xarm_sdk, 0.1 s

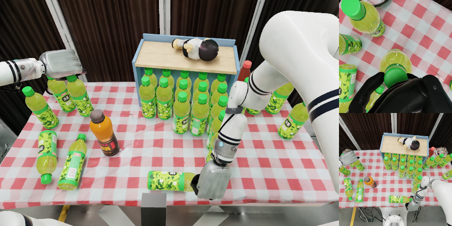R 246 -117 74, 48 -18 -86, -87 2 -49, 45, tips -36 93 116, -53 129 134, -44 85 76, -55 85 59, -71 83 44. L 528 365 233, 18 12 -98, 54 -84 0, 30, tips 27 97 111, 49 122 134, 51 84 90, 60 82 69, 72 87 49. Camera -20 -15 704, 64 3 -76, 5 -100 0
right.set_servo_cartesian([245.8, -117.4, 73.7, -150.1, -8.3, -96.1])
right.set_gripper_position(371)
right.move_thumb(-36.2, 93.1, 116.1)
right.move_index(-52.6, 129.1, 133.9)
right.move_middle(-44.2, 85.1, 76.3)
right.move_ring(-54.9, 85.2, 59.5)
right.move_little(-71.4, 82.9, 43.8)
left.set_servo_cartesian([527.9, 364.9, 233.4, -179.7, -12.7, 32.4])
left.set_gripper_position(247)
left.move_thumb(27.5, 97.2, 111.3)
left.move_index(49.3, 122.3, 134.0)
left.move_middle(50.9, 84.4, 90.4)
left.move_ring(59.9, 81.9, 68.6)
left.move_little(71.7, 86.7, 49.1)

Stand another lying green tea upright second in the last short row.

right.set_servo_cartesian([243.8, -119.7, 52.2, -149.6, -8.1, -95.0])
right.set_gripper_position(424)
right.move_thumb(-35.9, 93.7, 115.4)
left.set_servo_cartesian([518.2, 323.5, 241.0, -180.0, -12.9, 34.4])
left.set_gripper_position(0)
left.move_thumb(27.5, 97.1, 111.5)
left.move_index(49.3, 122.2, 134.0)
